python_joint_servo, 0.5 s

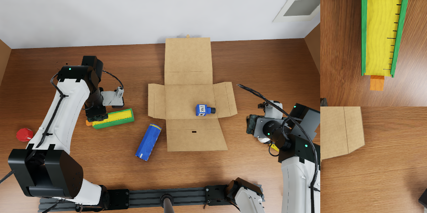R joints -28 57 46 -44 -12 -16, 249 -339 171, 59 -8 -81, -14 -99 0, 77. L joints -4 101 87 -77 -8 73, 320 250 146, -2 14 -99, -97 -23 -2, 73. Camera 68 20 797, 37 -1 -93, -4 -100 -1
right.servo_j([-0.490, 0.993, 0.796, -0.772, -0.207, -0.287])
right.gripper.move(0.077)
left.servo_j([-0.072, 1.765, 1.517, -1.342, -0.141, 1.278])
left.gripper.move(0.073)

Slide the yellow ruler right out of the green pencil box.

right.servo_j([-0.478, 1.016, 0.818, -0.775, -0.184, -0.268])
right.gripper.move(0.078)
left.servo_j([-0.066, 1.776, 1.474, -1.301, -0.135, 1.323])
